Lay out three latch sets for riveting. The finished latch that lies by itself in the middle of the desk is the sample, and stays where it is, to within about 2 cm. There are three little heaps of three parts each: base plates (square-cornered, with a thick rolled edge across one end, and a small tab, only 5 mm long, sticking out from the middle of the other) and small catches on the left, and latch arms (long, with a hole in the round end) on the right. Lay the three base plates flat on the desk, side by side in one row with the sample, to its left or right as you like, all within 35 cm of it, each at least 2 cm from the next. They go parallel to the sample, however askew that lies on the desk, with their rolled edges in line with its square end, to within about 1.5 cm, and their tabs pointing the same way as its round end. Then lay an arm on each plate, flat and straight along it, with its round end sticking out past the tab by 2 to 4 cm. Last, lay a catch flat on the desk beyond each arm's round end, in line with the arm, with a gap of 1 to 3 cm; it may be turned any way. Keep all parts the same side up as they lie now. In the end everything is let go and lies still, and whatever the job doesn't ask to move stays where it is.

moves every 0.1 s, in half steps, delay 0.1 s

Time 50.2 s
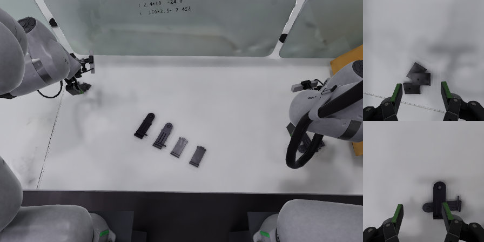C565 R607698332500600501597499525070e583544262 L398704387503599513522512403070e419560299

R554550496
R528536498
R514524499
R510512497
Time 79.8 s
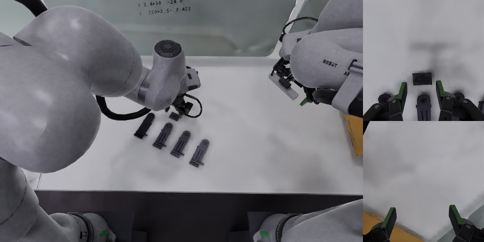C565 R579655344500600500437500578090e590545233 L491703356501600500589500454054e450556285

L354444536498526502506
L335452542500538502506
L329460544500550502508
L329466542500558502500
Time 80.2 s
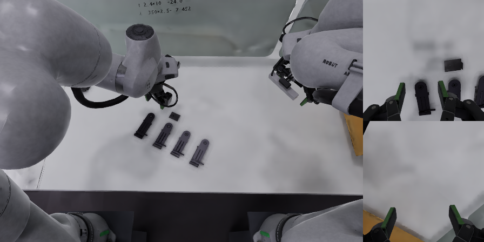C565 R579655344500600500437500578090e590545233 L469697364501600500581499441061e442552284

L333472542500562502506
L335476544498564502500
L335482544498566502506
L337486550498566502500
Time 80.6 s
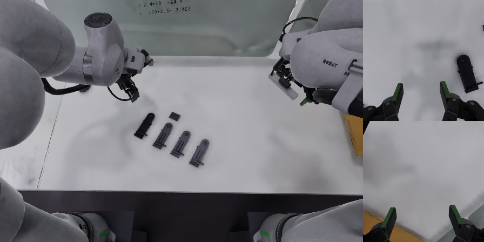C565 R579655344500600500437500578090e590545233 L444695372501600500558500419067e434552285

L337494554498562502500
L338502558498560502500
L342516559498550502500
L346528559496538502500
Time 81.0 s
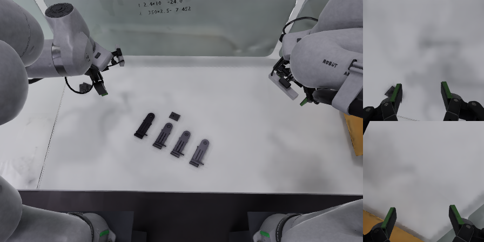C565 R579655344500600500437500578090e590545233 L419694379500600502531502405070e427553289

L369540553496524500500
L389550548496514500500
L428552537496506498500
L456550527
